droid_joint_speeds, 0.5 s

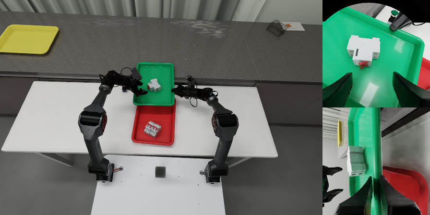R joints 5 119 -79 83 51 -33, 470 -84 119, 38 81 -44, 0 -48 -88, 11. L joints -6 115 -95 -50 60 73, 453 106 168, 30 -66 -69, -89 -45 5, 67. Camera -140 9 1001, 48 -1 -87, 1 -100 2

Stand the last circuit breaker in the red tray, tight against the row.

[0.00, 0.00, 0.00, 0.00, 0.00, 0.00, 1.00, 0.08, 0.05, 0.05, -0.22, 0.03, 0.31, 0.32]
